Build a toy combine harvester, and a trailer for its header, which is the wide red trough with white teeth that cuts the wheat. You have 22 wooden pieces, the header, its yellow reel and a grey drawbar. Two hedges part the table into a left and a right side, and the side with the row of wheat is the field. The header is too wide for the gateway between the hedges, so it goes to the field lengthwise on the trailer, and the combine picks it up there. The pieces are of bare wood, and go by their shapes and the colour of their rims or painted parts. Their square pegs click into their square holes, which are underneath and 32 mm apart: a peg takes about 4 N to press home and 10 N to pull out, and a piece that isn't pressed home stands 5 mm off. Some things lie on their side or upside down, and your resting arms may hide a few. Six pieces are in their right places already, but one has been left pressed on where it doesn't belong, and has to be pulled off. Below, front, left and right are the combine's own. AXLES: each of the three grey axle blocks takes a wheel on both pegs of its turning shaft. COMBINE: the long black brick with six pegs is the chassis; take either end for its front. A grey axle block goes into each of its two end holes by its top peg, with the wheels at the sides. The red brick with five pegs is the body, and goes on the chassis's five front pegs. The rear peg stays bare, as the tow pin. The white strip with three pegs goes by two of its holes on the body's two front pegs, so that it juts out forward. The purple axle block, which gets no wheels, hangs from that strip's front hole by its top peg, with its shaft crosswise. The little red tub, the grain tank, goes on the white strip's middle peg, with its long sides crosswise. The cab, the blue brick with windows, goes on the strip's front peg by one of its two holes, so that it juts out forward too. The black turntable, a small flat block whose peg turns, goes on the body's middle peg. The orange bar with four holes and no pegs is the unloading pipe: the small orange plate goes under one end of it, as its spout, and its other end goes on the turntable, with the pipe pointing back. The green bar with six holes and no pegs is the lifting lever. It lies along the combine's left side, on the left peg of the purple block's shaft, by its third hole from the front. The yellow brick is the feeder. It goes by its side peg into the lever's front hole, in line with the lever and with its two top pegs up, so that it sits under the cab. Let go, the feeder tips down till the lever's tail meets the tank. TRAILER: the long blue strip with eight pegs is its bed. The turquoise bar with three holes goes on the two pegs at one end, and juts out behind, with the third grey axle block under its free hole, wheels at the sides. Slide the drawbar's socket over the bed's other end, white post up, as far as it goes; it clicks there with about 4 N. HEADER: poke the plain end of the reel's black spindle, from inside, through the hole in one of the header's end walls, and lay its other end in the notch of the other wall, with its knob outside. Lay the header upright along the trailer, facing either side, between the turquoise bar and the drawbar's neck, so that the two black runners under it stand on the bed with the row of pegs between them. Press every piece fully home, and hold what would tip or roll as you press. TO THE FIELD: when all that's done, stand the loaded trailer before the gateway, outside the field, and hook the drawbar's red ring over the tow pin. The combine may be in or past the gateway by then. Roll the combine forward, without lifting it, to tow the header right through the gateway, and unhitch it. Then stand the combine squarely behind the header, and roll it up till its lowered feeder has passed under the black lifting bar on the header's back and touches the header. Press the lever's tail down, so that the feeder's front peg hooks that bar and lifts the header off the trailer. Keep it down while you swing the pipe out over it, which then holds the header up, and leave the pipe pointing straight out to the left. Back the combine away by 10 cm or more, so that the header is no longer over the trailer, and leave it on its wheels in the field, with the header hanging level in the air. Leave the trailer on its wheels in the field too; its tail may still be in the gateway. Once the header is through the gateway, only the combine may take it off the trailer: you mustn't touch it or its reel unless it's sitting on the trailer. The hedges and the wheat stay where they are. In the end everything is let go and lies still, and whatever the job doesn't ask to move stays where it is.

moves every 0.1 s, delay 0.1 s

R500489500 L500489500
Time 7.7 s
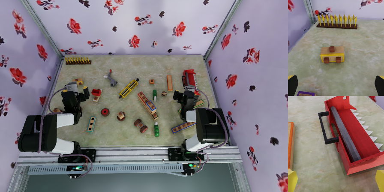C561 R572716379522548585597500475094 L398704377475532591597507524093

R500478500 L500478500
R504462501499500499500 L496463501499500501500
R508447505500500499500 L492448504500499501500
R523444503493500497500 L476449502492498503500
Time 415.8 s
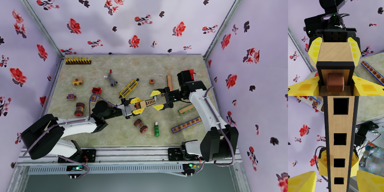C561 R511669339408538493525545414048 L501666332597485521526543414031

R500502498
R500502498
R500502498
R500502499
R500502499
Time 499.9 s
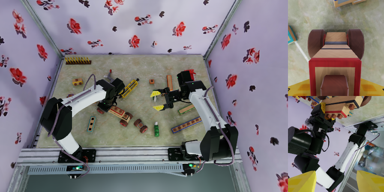C561 R511669338408539492526544414048 L447710350475596510548503588032

L501531480485499491490
L502532476489500491490
L505533473492500493490
L505525483494500496490
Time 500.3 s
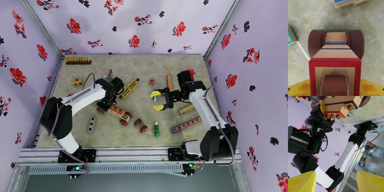C561 R511669338408539492526544414048 L446709350477597511547501588032

L505517493494500499490
L502512497496500501490
L500506501499500501490
L500503501
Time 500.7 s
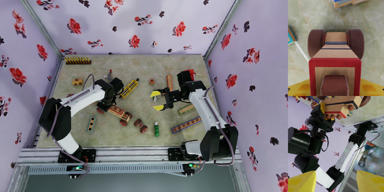C561 R511669338408539492526544414048 L447709350477597511547501588032

L500499500
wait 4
L502510496497500499490
L503520492494500498490
L505528487491499499490
L508535481489499500490
L509538481485499498490
L510540481480499495490
L506539478480499493490
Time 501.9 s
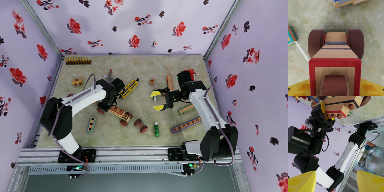C561 R511669338408539492526544414048 L447710350475596510547503588032

L503536474482499490490
L503539470485500491490
L504540467488500492490
L505530479491500495490
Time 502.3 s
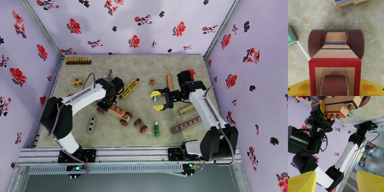C561 R511669338408539492526544414048 L447709350477597510547502588032

L505520492493501499490
L501513498496500501490
L499506502500500502490
L499502502
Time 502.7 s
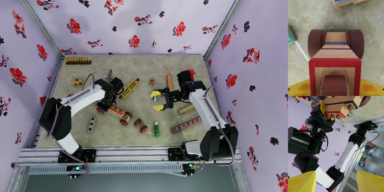C561 R511669338408539492526544414048 L447709350478597511547501588032

L499499502
hold
hold
hold
hold
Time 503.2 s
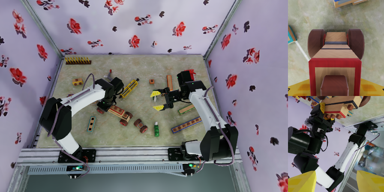C561 R511669338408539492526544414048 L447709350477597510547501588032

L500496501
L500492501501500499490
L500489501501499499490
L499487499501499499490
L498488498
L497491497
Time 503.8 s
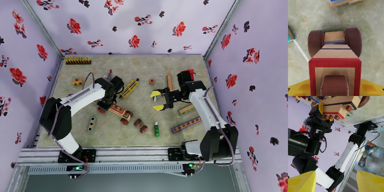C561 R511669338408539492526544414048 L448708351479597511547500588032

L496493496
L496493496
L497493497
L497493497
L497493497
L497493497
L497493497
L497493498
